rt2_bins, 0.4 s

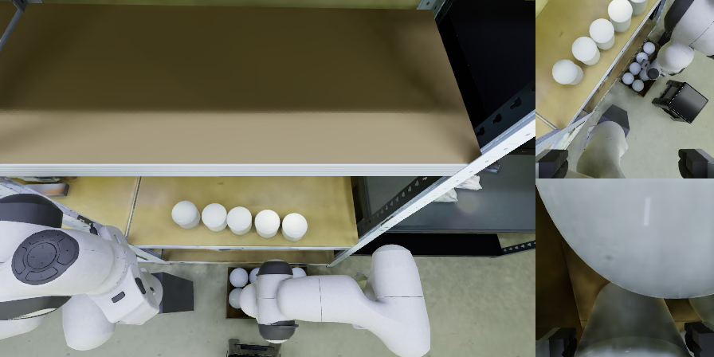R -9 -114 -413, 1 -41 -91, 100 6 -2, 78. L 33 224 442, 2 -2 -100, -81 -59 0, 78. Camera -23 -48 1092, 41 0 -91, 2 -100 1

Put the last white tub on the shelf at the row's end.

0 128 128 128 128 128 128 2 128 128 128 128 128 128 0
